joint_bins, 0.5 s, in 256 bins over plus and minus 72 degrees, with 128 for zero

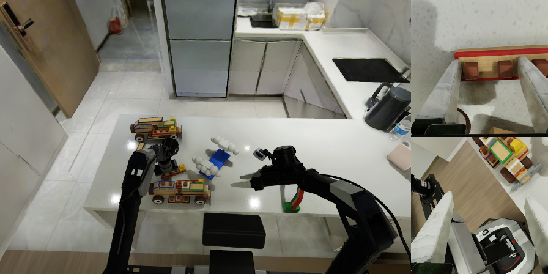R joints 23 102 -65 10 46 0, 312 -64 243, 14 85 -50, 70 -45 -56, 70. L joints -14 140 -100 36 10 -35, 461 256 31, 23 10 -97, 40 -92 0, 54. Camera -76 50 957, 64 2 -77, 4 -100 1

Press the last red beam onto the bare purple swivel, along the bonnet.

128 128 128 128 128 128 182 128 127 131 125 128 128 31
